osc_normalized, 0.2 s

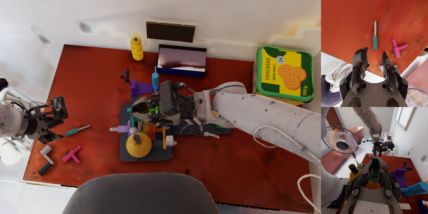R 381 40 282, -4 100 -6, 100 4 1, 9. L 394 322 56, 13 -37 -92, -93 -38 2, 36. Camera 167 -24 852, 37 0 -93, 0 -100 0

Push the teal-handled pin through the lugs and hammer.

[0.002, 0.008, -0.012, 0.015, 0.008, -0.007, 1.00, 0.000, 0.000, 0.000, 0.000, 0.000, 0.000, 0.38]
